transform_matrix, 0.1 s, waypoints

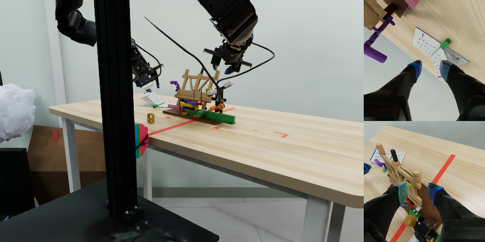R 424 -58 178, 56 64 -53, 58 -76 -30, 30. L 370 233 92, 65 1 -76, -56 68 -47, 30. Camera -400 -547 230, 75 61 -25, 63 -77 0
right matrix: 0.595 0.578 0.559 0.424 0.139 -0.759 0.637 -0.058 0.791 -0.301 -0.532 0.178; gripper: 0.030
left matrix: -0.510 -0.559 0.654 0.370 -0.731 0.682 0.013 0.233 -0.454 -0.471 -0.756 0.092; gripper: 0.030

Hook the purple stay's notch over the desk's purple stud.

right matrix: 0.598 0.578 0.554 0.424 0.137 -0.756 0.640 -0.055 0.789 -0.307 -0.531 0.178
left matrix: -0.358 -0.563 0.745 0.367 -0.884 0.461 -0.076 0.206 -0.301 -0.686 -0.663 0.121; gripper: 0.029
